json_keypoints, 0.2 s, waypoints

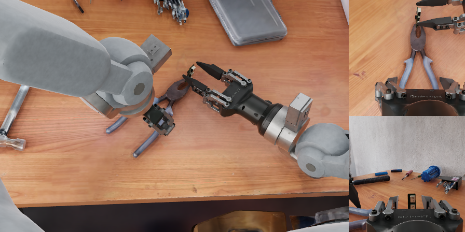R 563 -39 51, 69 71 -13, 71 -70 -3, 45. L 483 50 11, 30 -30 -91, -71 -71 0, 83. Camera -8 190 855, 49 -19 -85, -10 -98 16
{"right": {"points": [480.0, -124.3, 66.7, 540.2, -16.6, 51.7, 586.1, -61.8, 49.9]}, "left": {"points": [447.0, 86.5, 120.0, 446.0, 13.8, 11.4, 519.1, 86.8, 11.0]}}

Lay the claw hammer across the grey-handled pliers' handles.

{"right": {"points": [476.3, -128.6, 67.9, 536.6, -20.9, 52.9, 582.8, -66.6, 51.2]}, "left": {"points": [447.2, 88.4, 132.9, 445.3, 15.8, 24.0, 518.7, 90.2, 23.3]}}
